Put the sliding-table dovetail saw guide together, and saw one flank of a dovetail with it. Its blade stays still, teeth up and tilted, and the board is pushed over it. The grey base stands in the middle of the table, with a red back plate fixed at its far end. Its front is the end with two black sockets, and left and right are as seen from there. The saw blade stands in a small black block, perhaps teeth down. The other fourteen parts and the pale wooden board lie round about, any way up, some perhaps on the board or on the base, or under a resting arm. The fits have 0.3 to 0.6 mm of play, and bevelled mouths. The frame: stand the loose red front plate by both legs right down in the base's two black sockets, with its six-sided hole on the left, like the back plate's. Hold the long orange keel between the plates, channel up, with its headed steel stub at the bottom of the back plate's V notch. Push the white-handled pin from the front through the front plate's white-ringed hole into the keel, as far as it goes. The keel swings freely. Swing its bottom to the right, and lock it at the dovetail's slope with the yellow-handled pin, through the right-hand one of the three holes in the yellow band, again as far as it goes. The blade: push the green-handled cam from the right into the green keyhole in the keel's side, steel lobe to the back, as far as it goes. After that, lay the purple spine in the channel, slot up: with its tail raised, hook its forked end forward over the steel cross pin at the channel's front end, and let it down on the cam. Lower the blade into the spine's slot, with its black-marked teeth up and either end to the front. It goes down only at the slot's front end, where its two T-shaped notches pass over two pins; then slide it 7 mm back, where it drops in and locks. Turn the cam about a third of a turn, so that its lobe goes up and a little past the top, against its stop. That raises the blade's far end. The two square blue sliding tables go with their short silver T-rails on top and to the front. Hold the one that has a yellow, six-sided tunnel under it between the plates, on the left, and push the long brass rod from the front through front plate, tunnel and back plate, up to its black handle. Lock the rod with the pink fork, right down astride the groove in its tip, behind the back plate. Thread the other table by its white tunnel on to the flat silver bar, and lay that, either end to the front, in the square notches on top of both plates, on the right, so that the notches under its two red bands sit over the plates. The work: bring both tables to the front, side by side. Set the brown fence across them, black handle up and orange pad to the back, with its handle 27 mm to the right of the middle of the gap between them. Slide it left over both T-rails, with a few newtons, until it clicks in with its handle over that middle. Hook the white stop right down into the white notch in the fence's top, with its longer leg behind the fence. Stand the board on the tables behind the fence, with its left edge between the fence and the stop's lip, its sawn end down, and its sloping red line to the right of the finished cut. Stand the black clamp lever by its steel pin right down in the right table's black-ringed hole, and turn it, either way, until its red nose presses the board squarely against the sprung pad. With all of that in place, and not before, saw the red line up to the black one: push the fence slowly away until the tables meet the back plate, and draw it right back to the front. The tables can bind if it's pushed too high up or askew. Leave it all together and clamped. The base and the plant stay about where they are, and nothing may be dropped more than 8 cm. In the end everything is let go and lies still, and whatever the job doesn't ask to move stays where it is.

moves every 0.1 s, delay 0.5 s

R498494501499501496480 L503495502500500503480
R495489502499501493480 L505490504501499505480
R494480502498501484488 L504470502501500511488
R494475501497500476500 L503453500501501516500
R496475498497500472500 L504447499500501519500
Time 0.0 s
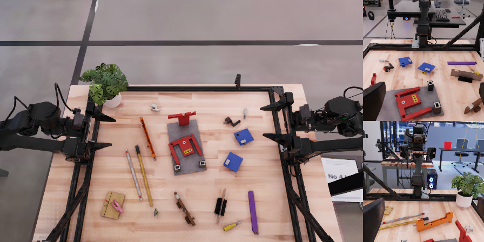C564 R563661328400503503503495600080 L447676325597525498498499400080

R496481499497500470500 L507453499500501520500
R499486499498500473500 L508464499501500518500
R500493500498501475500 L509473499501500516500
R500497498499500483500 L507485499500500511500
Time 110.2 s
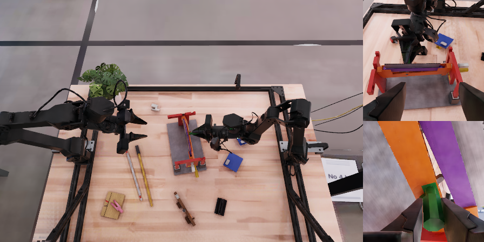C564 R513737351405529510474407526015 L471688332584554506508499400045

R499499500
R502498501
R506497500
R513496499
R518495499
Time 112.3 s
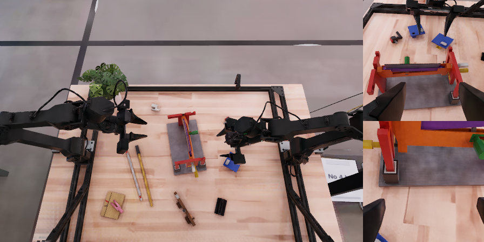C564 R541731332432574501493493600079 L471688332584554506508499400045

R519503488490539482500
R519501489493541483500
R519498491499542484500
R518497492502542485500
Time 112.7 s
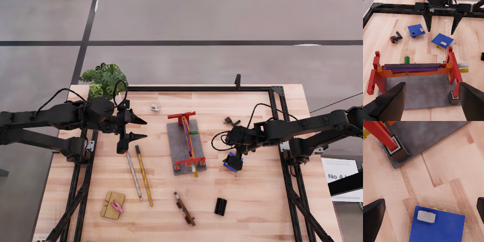C564 R548734325455589501540519590079 L471688332584554506508499400045

R514495492507541488500
R511494493510541490500
R501499492515540494500
R492503491517540496500
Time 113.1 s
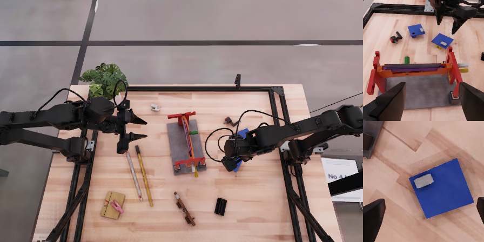C564 R556735320481598508584512552079 L471688332584554506508499400045

R480515489518535498500
R472524488517529500500
R478523491513518501500
R486516495508511501500
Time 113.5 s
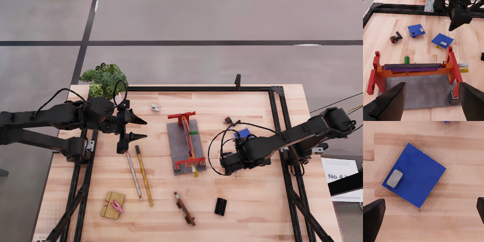C564 R562733318504598521600495505079 L471688332584554506508499400045

R495507499503505500500
R498502499
hold
hold
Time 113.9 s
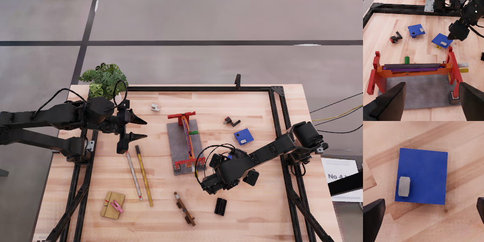C564 R554740313523589540588498453079 L471688332584554506508499400045

hold
R501506502
R503512505
R505517508501499500500
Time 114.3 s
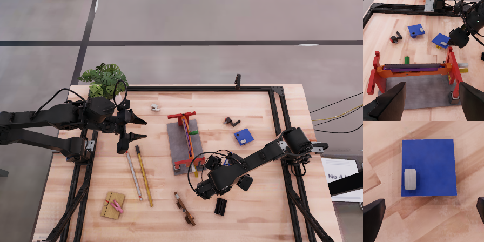C564 R552742312525587542585501448079 L471688332584554506508499400045

R505520509
R505518509
R503515507
R502509505
R502506503
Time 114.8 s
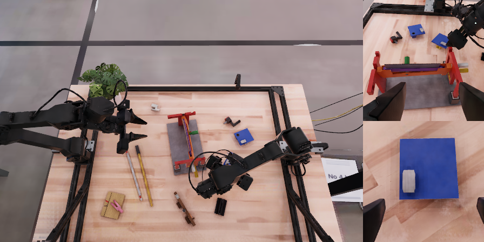C564 R553746313525587542585501447079 L471688332584554506508499400045

R501503502
hold
hold
hold
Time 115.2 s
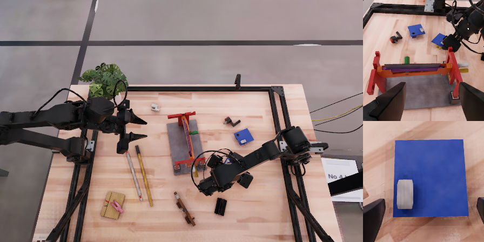C564 R555752316525587543585501448079 L471688332584554506508499400045

R500500500500500500460 L501509500504502504488
R499500500500500500460 L502517500507504508488
R499500500500500500460 L502535501515509516493
R500500500500500500460 L501548502520513523500
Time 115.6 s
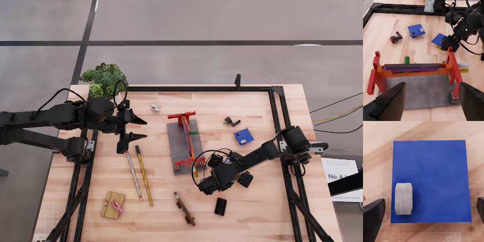C564 R555753317525587543586501448079 L471688332584554506508499400045

R500496500500500500460 L497555502523518527500
R500493500500500500460 L494554502522520528500
R500484499 L490552502521522528500
R501476499 L486549503520523528500
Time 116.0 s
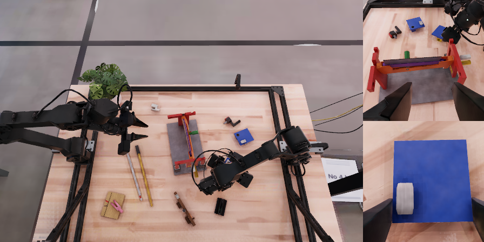C564 R555753317525587543586501448064 L472692332580560506503506400034

R504470500498497500490 L482546503517524528500
R508468501496495500490 L479544502516525529500
R518458501491487500490 L477539503513526529500
R527449502487482499490 L475536504512527529500
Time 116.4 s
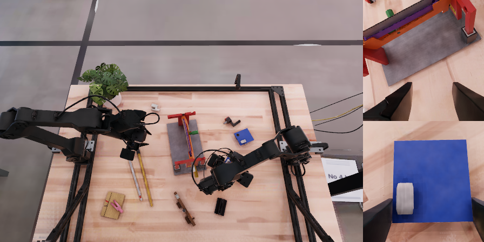C564 R555751317525587543586501448064 L470713333555583510471530409034

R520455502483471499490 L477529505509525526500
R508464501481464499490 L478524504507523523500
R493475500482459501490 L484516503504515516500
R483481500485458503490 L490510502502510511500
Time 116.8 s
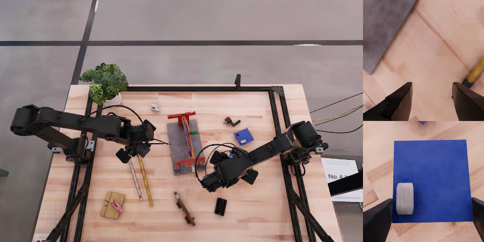C564 R557739317522589541588499453064 L462731333524596517431529434034

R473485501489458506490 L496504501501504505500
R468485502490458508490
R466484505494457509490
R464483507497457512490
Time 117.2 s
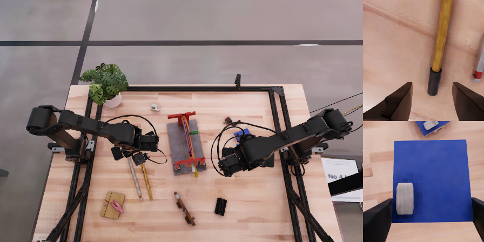C564 R563722318510596525599491494064 L453742335497597524407506464034

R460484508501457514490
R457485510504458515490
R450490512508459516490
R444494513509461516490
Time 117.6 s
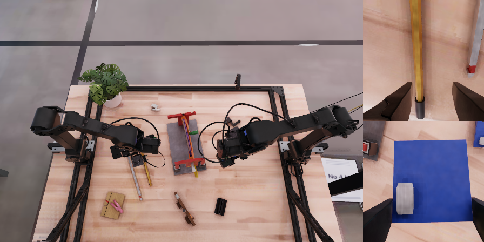C564 R552716319492599509586502551064 L451744335492596525405500469034

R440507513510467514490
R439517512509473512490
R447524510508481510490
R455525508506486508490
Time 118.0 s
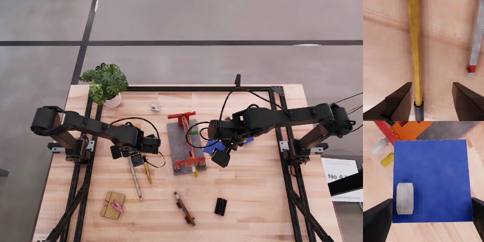C564 R535710323472596499541513590064 L451744335492596525405500469034

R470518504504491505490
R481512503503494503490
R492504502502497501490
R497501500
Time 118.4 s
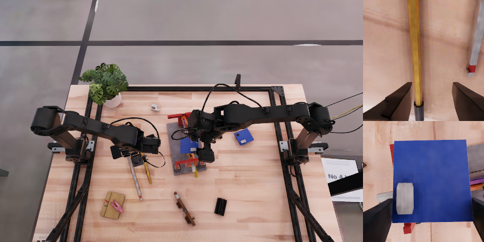C564 R512715328456590494497505600064 L451744335492596525405500469034

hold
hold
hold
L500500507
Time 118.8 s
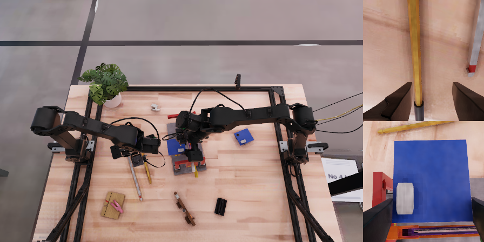C564 R501722330451587493485500599064 L451744335492596525405500469034

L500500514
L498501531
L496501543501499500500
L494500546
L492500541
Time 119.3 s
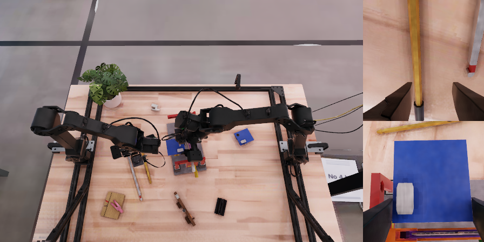C564 R501722330451587493484499599064 L451744336492596525405500469034

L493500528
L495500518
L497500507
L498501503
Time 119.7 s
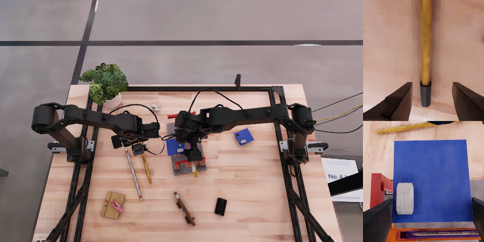C564 R501722330451587493484499599064 L450744348492596525405500468034

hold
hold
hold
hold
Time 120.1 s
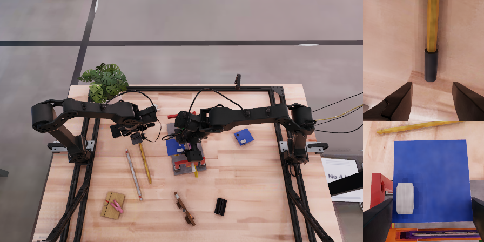C564 R501722330451587493484499599064 L448744359492596525405500468034

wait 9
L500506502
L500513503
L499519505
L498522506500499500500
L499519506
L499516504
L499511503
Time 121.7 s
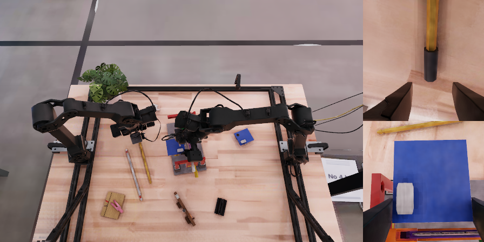C564 R501722330451587493484499599064 L448746359492596525405500468034

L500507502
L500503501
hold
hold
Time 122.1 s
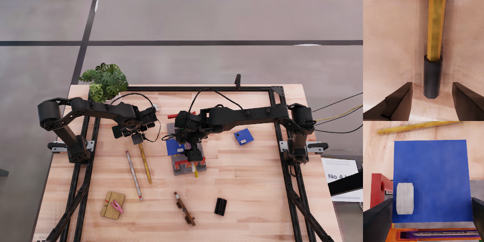C564 R501722330451587493484499599064 L447753361491596525406500467034

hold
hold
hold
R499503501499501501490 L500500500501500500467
